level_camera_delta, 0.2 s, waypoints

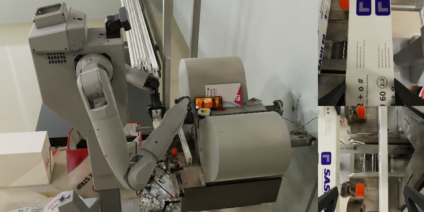R 111 1146 1504, -7 89 45, 99 0 15, 84. L -10 1223 1641, 10 79 -61, -99 -1 -17, 56. Camera 1340, 0 56 83, 100 0 0

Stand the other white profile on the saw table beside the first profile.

R500500500500500500501 L499498499499501499459
